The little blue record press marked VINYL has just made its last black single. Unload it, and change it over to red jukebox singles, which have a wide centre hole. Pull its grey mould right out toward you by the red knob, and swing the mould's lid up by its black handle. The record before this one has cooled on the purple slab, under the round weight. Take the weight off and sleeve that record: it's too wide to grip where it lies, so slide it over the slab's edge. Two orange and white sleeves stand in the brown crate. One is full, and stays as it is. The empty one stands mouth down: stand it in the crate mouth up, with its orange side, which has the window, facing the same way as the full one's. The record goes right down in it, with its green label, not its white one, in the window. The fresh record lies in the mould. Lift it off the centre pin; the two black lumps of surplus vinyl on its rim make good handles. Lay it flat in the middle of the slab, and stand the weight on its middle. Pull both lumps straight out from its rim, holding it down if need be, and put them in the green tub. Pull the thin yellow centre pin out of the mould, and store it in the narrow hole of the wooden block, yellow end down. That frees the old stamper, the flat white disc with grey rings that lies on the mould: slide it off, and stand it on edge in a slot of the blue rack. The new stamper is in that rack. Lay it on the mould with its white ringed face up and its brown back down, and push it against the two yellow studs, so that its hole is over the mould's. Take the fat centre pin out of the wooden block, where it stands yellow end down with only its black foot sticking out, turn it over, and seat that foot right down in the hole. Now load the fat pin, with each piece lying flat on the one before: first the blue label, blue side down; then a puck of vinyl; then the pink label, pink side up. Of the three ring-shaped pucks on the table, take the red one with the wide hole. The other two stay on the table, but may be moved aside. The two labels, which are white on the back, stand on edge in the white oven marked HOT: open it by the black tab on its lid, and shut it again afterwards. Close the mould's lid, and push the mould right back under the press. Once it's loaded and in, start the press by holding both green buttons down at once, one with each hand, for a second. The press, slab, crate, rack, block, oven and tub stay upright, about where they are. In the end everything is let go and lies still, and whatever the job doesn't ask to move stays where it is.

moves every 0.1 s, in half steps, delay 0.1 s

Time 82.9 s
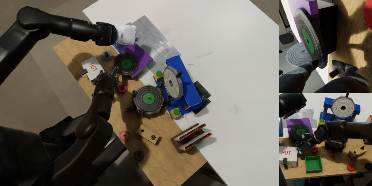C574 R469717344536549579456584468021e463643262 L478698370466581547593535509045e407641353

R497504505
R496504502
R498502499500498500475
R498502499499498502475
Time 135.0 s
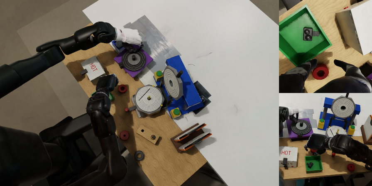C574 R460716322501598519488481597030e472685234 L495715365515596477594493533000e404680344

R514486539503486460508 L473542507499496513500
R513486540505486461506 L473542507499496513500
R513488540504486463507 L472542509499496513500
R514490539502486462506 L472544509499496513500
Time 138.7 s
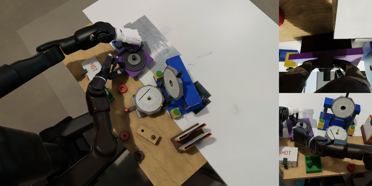C574 R475715345563570533454500589025e466674250 L494715365515596477594493533000e404680344

R488498493499506497490 L473544507499496513500
R480496486499506497490 L473542507499496513500
R475498487 L473542507499496513500
R478498489 L473544507497496512500
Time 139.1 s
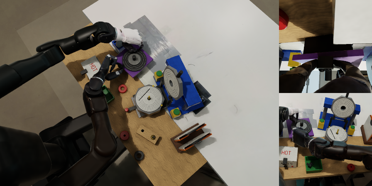C574 R473715343565570531457501590025e465675250 L495715365515596477594493533000e404680344

R481498489 L473544507497496512500
R486500489 L473544507499496513500
R490502489 L473542507499496513500
R493500489 L473542507497496512500
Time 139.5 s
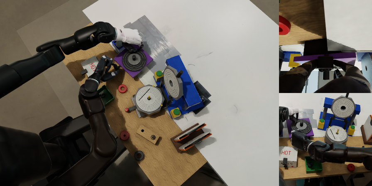C574 R468715342564570532455500589025e465675250 L495715365515596477594493533000e404680344

R493500489 L473542507497496512500
R493500489 L473544507499496513500
R496502491 L473542507499496513500
R501502494 L473542507497496512500
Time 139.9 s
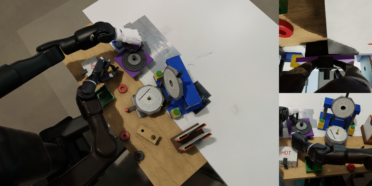C574 R466715341564570532455500589025e465676249 L495715365515596477594493533000e404680344

R505500496e503492502 L473542507497496512500
R507500497e502490504 L473542507497496512500
R505498499 L473542507499496513500
R505496499 L473542507499496513500
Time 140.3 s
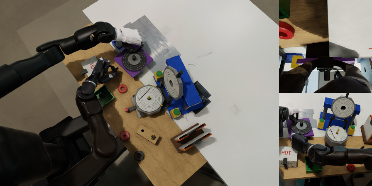C574 R466715340565569532456500590025e466676249 L495715365515596477594493533000e404680344

L473542507497496512500
L473542507497496512500
L473542507499496513500
L473542507497496512500
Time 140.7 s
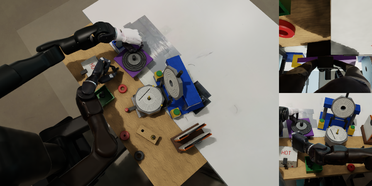C574 R466715340565570531456500590025e467675249 L495715365515596477594493533000e404680344

L473542507497496512500
R486488477495496509490 L472542509497496512500
R474472454491494515490 L469542512499496513500
R474460447491492515490 L469544512499496513500
R478470443490490517490 L468544514497496512500
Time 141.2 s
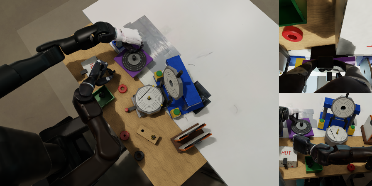C574 R461712333557577529453501588025e471673246 L495715365515596477594493533000e404680344

R475484436489490519490 L468544514497496512500
R476492435489490519490 L467544513497494512500
R475502433490490520490 L466544514499494513500
R475510433490492520490 L466544514499496513500
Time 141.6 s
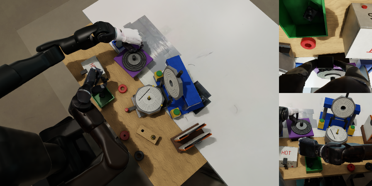C574 R454709321543586527446501584025e477672239 L494715365515596476594493533000e404680344

R473516432489492519490 L465544516499496513500
R474530438489492519490 L464544518499494513500
R476544443490492517490 L463544520499494513500
R481544454492494514490 L463544520499494513500
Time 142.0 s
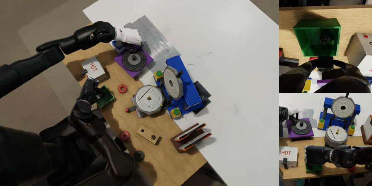C574 R449714310531592523441500581025e480675232 L494715365515596476594493532000e404680344

R489548472495498509490e503520476 L463544520499494513500
R496554488e496520484 L465544519499494513500
R500540496 L465544519499494513500
R501524498 L465544519499494513500
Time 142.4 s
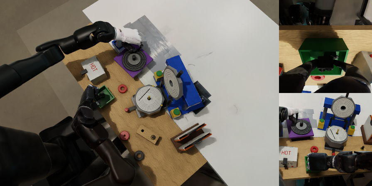C574 R447722306527594521439500580025e480678229 L494715365515596476595493532000e404680344

R499508502 L465544519499494513500
R497504501 L465544519499494513500
R498504499500500500519 L465544519499494513500
R500504500500500500519 L465544519498494515500
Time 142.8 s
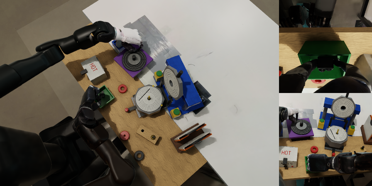C574 R447723306527594521440499580025e480679228 L494715365515596476595493531000e404680344

R500504500500498500515 L465544519498492515500
L465544519499492513500
L465544519499492513500
L465544519499492513500
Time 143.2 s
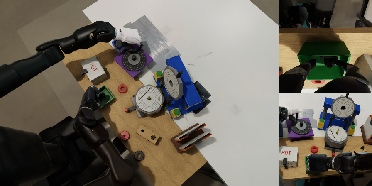C574 R447723306527594521440499580031e480679228 L494715365515596476595493531000e404680344

L465544519499492513500
R497486498 L465544519499492513500
R493474496 L465544519499494513500
R493470496 L465544519499494513500
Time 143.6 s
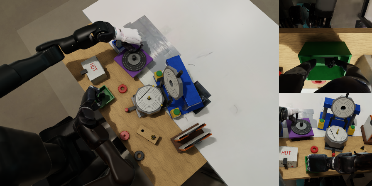C574 R446722305527594520439500579031e480679228 L494715365515596476595493532000e404680344

R496476500 L465544519499494513500
R498480499 L465544519499492513500
R498482499 L465544519499492513500
R498480499 L465544519499492513500
